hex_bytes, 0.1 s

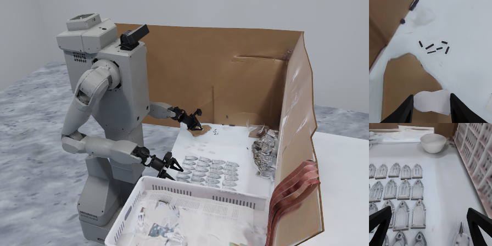R -33 1164 1228, 87 36 -32, -35 2 -93, 89. L 102 1248 1777, 75 63 20, 19 8 -98, 41. Camera 1306, 0 56 83, 100 0 0

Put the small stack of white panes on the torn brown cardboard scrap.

8008008008008008000337C47D48198048037E9993
